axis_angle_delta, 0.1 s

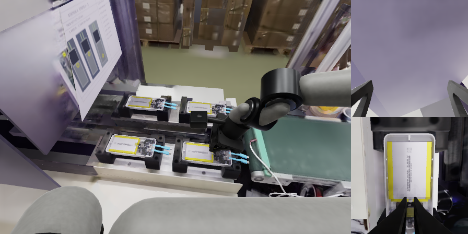R 343 -55 251, 4 32 -95, 99 -13 0, 8. L 162 463 503, 91 25 -32, -34 3 -94, 89. Base. Camera 62 59 676, 69 -1 -72, 0 -100 1

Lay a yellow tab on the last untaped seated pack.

right position: 0.2 0.1 -1.2; rotation: -0.05 0.52 -0.85 0.2; gripper: 0.3
left position: 0.0 0.0 0.0
